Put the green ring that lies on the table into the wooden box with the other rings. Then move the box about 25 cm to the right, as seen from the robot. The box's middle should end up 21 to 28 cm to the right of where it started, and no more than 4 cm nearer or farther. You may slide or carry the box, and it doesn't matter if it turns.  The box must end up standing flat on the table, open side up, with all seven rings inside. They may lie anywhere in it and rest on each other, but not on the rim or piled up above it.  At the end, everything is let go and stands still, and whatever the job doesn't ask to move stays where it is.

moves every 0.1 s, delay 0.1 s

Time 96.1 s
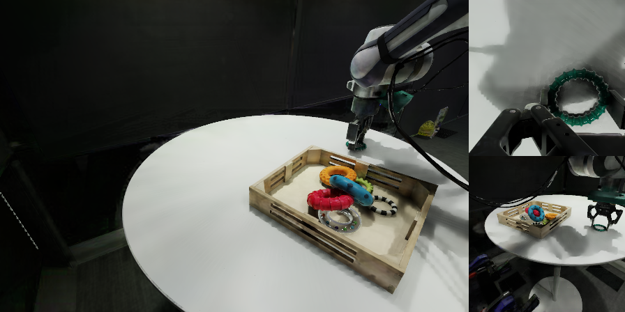C529 R600593420500600500428500431064e626477314

R501502497
R501502497
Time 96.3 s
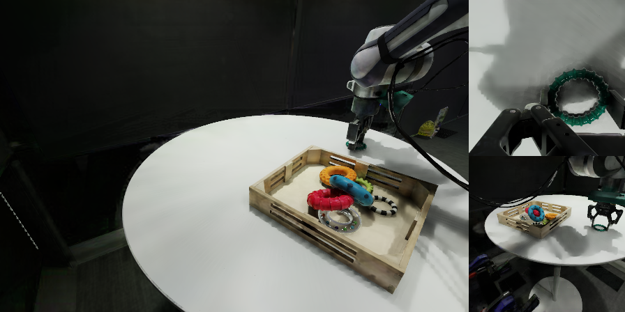C529 R600593420500600500428500430064e626476314

R501502497
R499492495
R497482493
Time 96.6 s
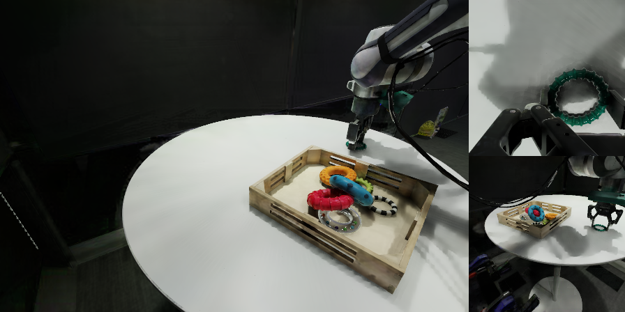C529 R600593420500600501428501430064e626476314

R490462486
R483444481
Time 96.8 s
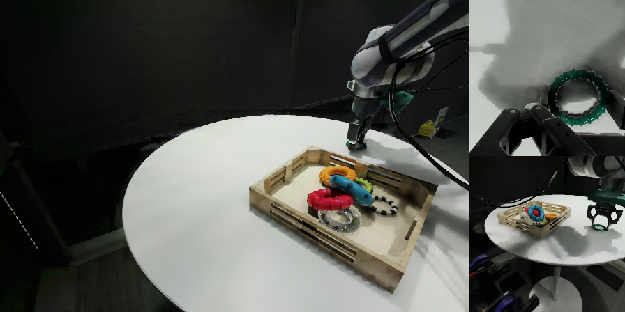C529 R600593420500600501428500430064e626476314

R472432470
R466429461
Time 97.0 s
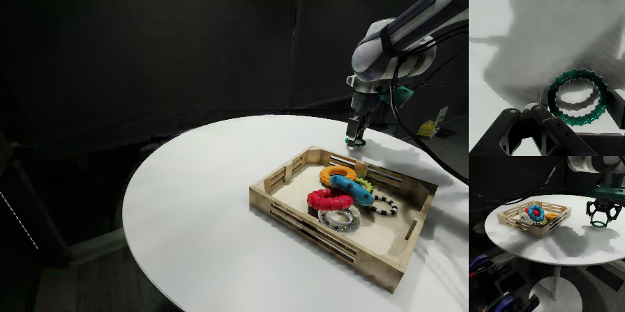C529 R597587418499600501429500429064e626473312

R465442457499502498490
R468458456499503498490
